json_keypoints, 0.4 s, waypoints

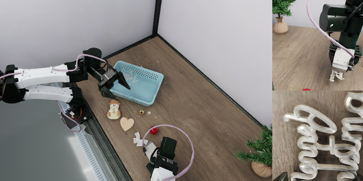R 178 -185 29, 14 10 -99, 99 0 14, 50. L 184 108 257, 24 -96 -12, -97 -24 1, 71. Camera 29 -214 832, 31 44 -84, 82 -57 0
{"right": {"points": [161.8, -197.1, 147.6, 143.6, -184.9, 24.5, 212.8, -185.0, 34.1]}, "left": {"points": [155.7, 223.5, 271.5, 140.4, 97.0, 257.6, 228.3, 118.8, 257.1]}}

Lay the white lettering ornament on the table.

{"right": {"points": [154.7, -201.5, 135.5, 133.7, -192.0, 13.5, 197.4, -191.9, 19.3]}, "left": {"points": [155.8, 223.6, 272.2, 140.2, 96.9, 258.3, 228.8, 119.0, 258.0]}}
